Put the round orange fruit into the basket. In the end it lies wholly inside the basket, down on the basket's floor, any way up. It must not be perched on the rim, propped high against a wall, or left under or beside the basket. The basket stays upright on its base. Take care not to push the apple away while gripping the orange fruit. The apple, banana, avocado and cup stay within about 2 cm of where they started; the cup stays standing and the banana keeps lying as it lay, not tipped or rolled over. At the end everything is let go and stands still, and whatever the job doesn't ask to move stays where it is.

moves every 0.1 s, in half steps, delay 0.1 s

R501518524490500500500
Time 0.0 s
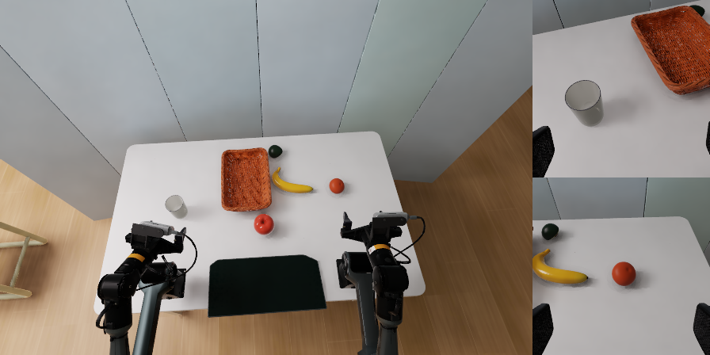C561 R568706333499556583600506497100 L421709332514562577599499483100

R504534548478502499500
R503534550480502499500
R503536560480502499500
R503538566476500499500
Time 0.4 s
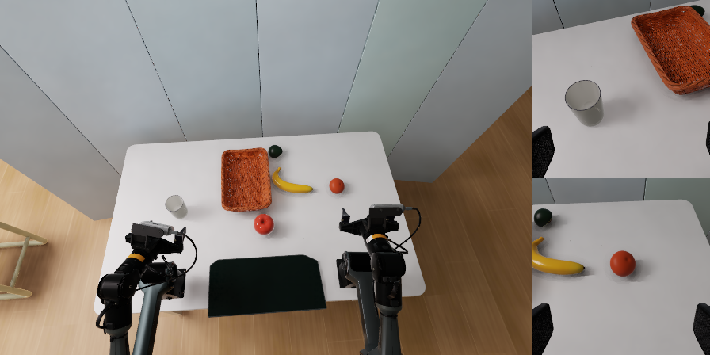C561 R568712339500565576600505496100 L421709332514562577599499483100

R504546576472500499500
R503532558482500499500
R503534558482502499500
R503540564478502499500
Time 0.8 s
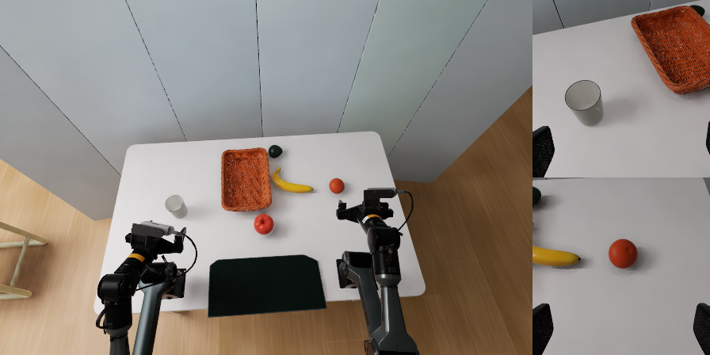C561 R568719348499576565600506495100 L421709332514562577599499483100

R504546574472502497500
R505528560482502497500
R505524562484502497500
R503530568480502497500
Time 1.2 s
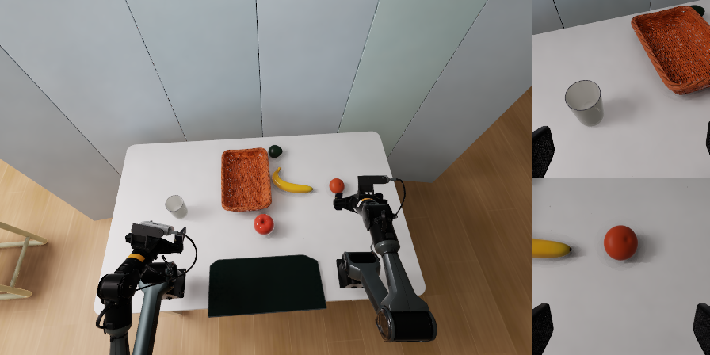C561 R569727356500585552600504492100 L421709332514562577599499483100

R502540578476500499500
R501528562484500499500
R501530562484500497500
R501536564480500499500
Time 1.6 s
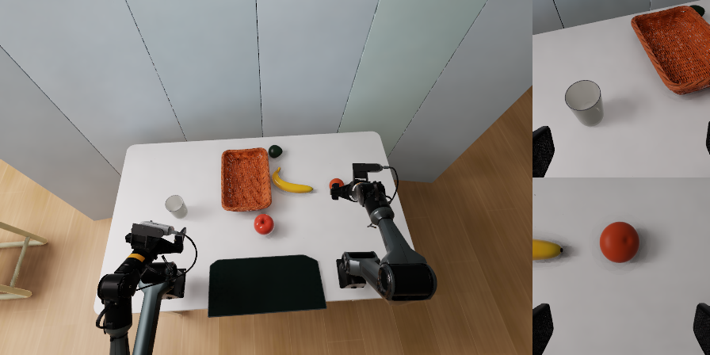C561 R568734365501592539600503492100 L421709332514562577599499483100

R503536566478500499500
R503536560480500499500
R502532550482500499500
R502530538484500499500
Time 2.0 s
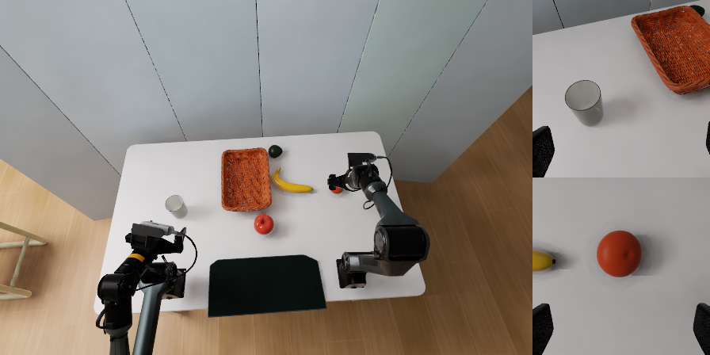C561 R568740376501596527600502491100 L421709332514562577599499483100

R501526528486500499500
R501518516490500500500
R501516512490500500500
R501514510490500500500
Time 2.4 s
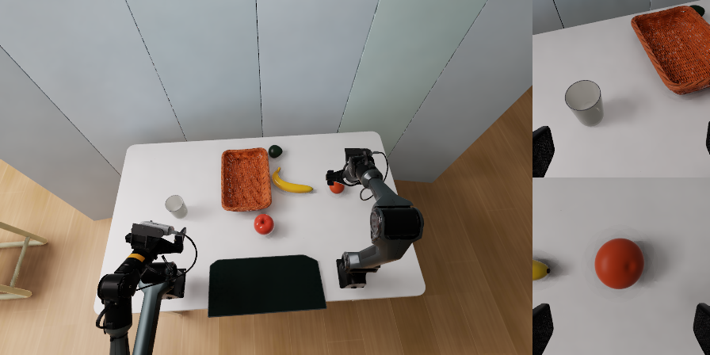C561 R568743379501597522600501491100 L421709332514562577599499483100

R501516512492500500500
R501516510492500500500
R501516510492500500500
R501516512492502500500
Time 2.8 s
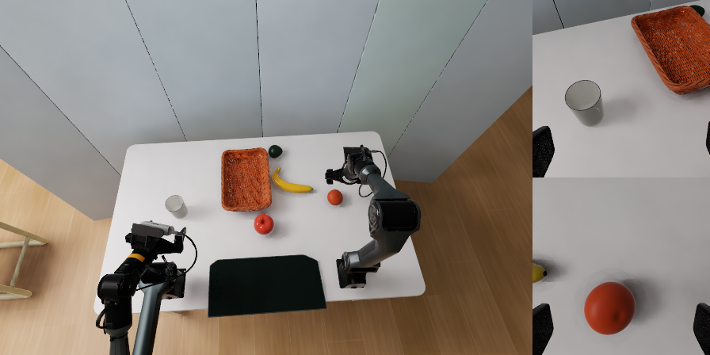C561 R568746381501598519600500491100 L421709332514562577599499483100

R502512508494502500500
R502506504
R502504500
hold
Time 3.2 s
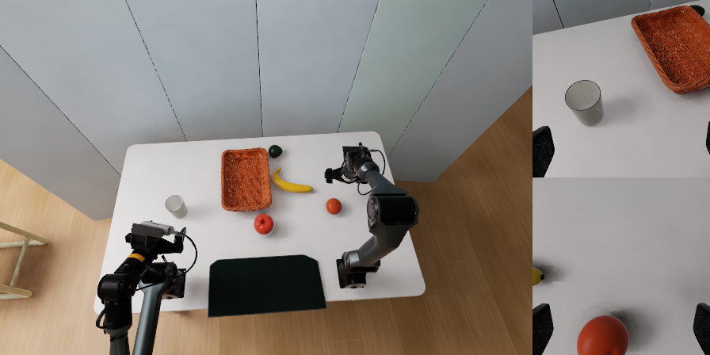C561 R568747382501599517600500491100 L421709332514562577599499483100

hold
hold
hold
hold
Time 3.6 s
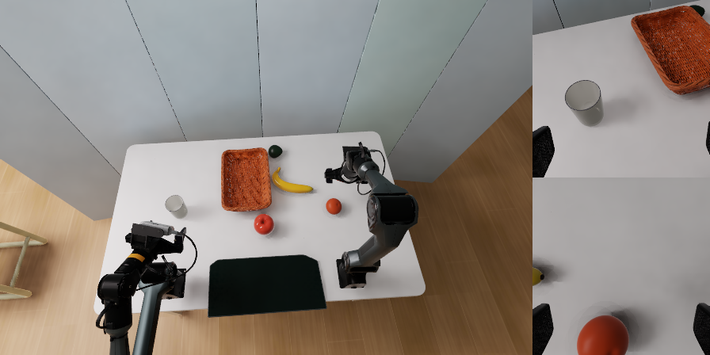C561 R568747382501599516600500490100 L421709332514562577599499483100

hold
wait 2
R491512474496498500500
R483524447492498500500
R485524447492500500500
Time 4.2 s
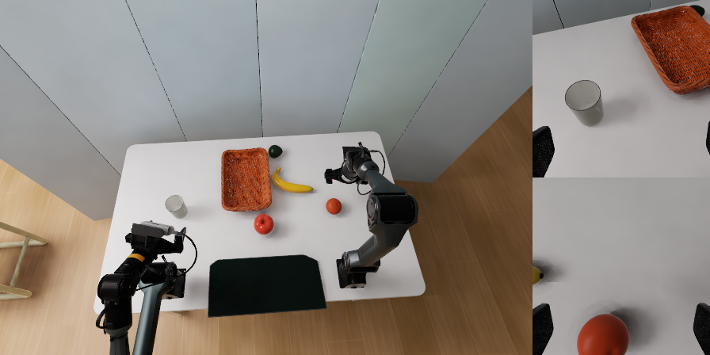C561 R567749378501599513599500490100 L421709332514562577599499483100

R481528445492498500500
R477532445494498500500
R480528455
R484536463
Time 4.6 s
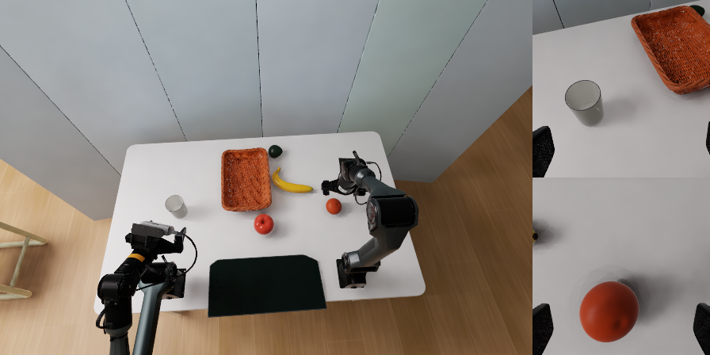C561 R564755368502600506599499490100 L421709332514562577599499483100

R485540473502498500500
R487534481
R490536492
R494538496
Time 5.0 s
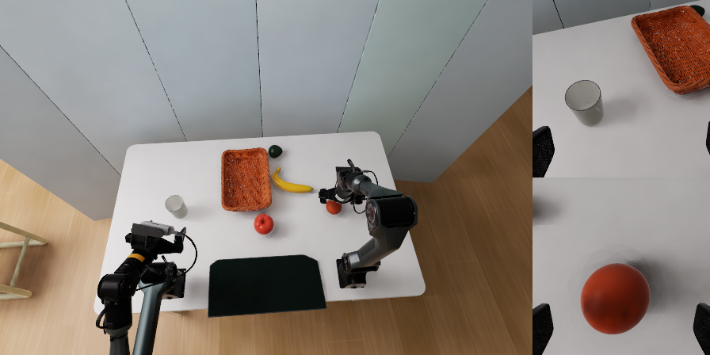C561 R563760365502600506599499490100 L421709332514562577599499483100

R494540498
R494528498
R496524500
R496522500
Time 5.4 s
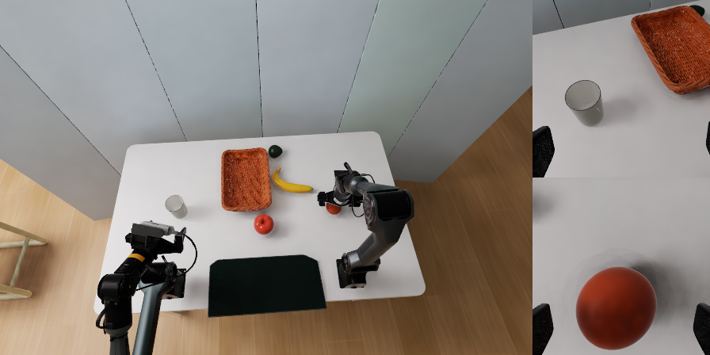C561 R563764365502600506599499490100 L421709332514562577599499483100

R496522500
R498522500
R498516500
R498514498
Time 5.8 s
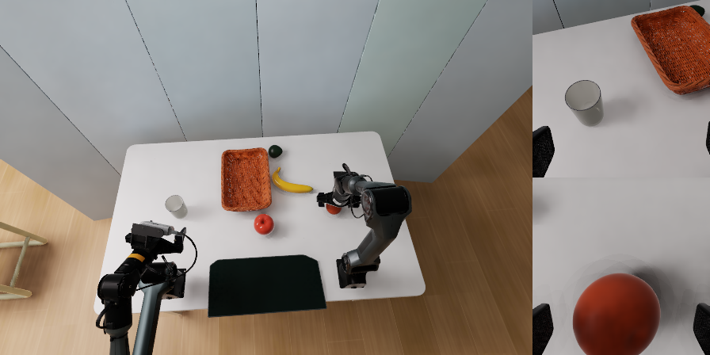C561 R562767365502600506599499490100 L421709332514562577599499483100

R498514498
R498514498
R498512496
R498508496
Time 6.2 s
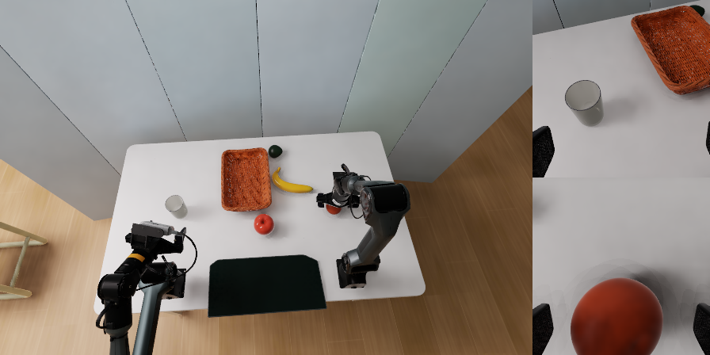C561 R562769365502600507599499490100 L421709332514562577599499483100

R498506496
R498506496502498500492
R498506496502498500491
R498504498502498500482
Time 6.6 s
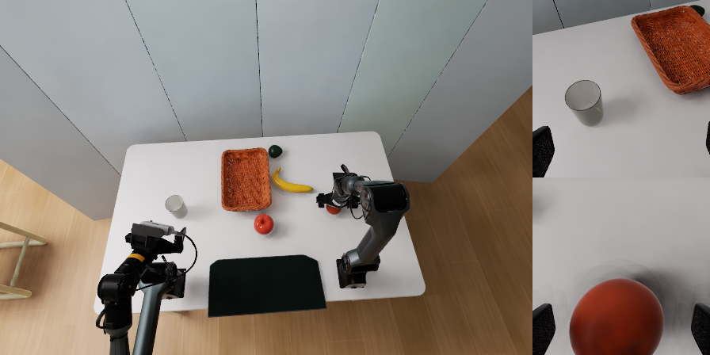C561 R562769365502600507600499490093 L421709332514562577599499483100

R498502498500500500486
R498502500500500500460
R498502500500500500460
R500500500500500500460
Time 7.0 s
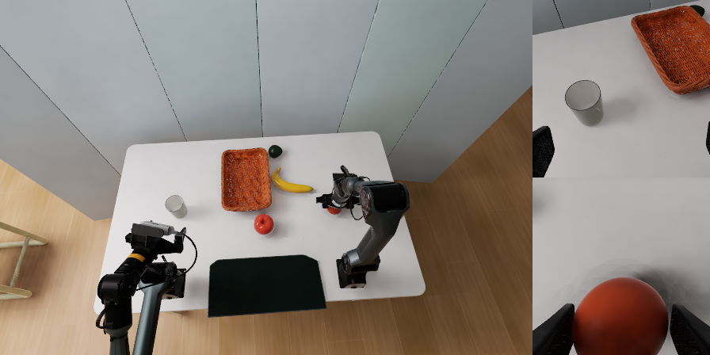C561 R562770365502600507600499490061 L421709332514562577599499483100

R500500500500500500460
R500500500500500500460
R500500500500500500460
hold
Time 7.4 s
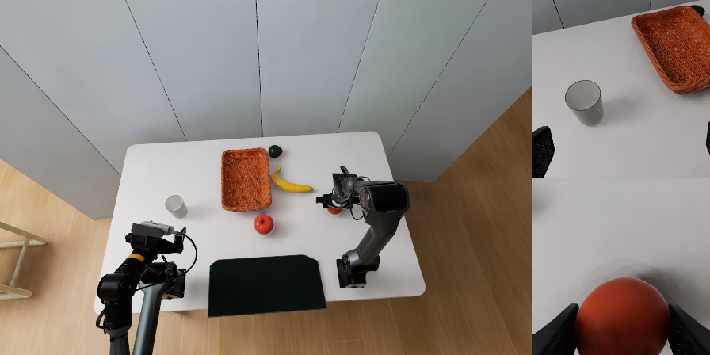C561 R562770365502600507600499490060 L421709332514562577599499483100

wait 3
R494472502
R488444503
R461416514
R437400523
R424412528502498502490
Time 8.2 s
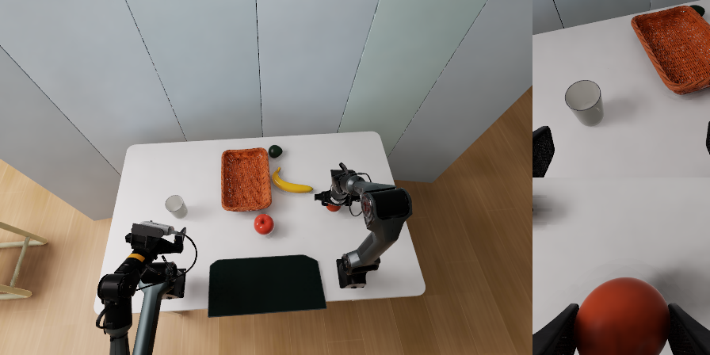C561 R557760367503600508600498493060 L421709332514562577599499483100

R423428526502498502490
R427442522502496502490
R425450522504496502490
R423456522504494502490
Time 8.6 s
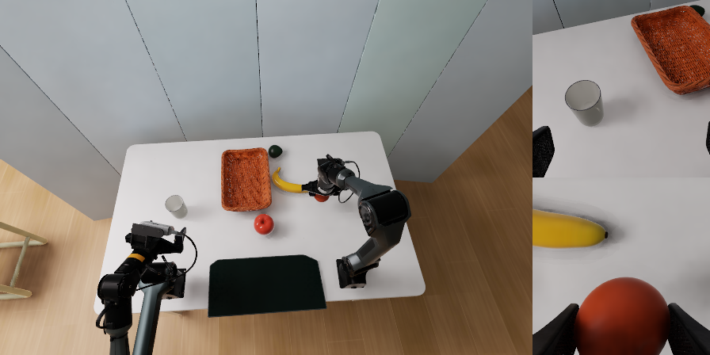C561 R544751372501599511600499496060 L421709332514562577599499483100

R421464522502494500490
R421470524502492500490
R421472526504492500490
R423474526504492500490
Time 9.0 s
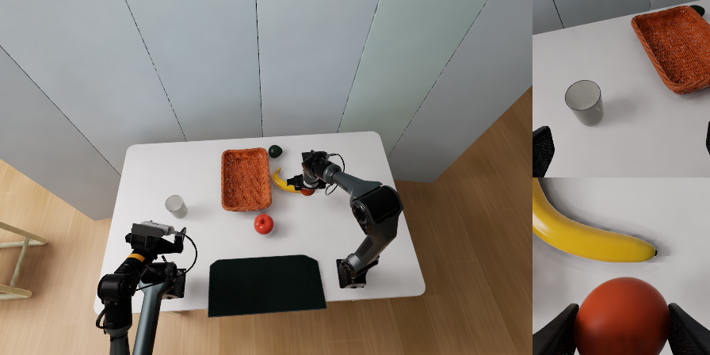C561 R530747376500599513600500502060 L421709332514562577599499483100

R422476528504492498490
R422478528504490498490
R422480528506490498490
R421484528506490500490
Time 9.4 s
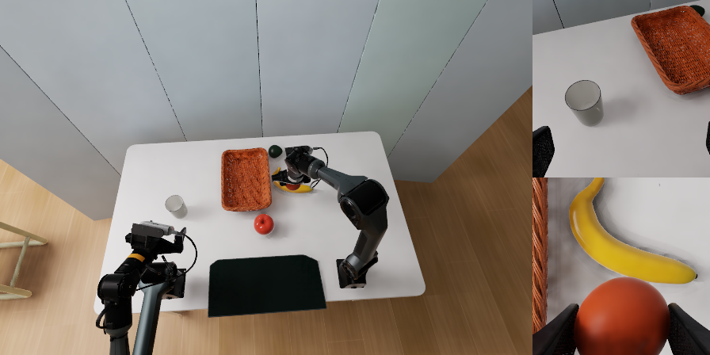C561 R517745381499599516600500508060 L421709332514562577599499483100

R421488528506492500490
R421490528504492500490
R421494528504490498490
R420498530504490498490
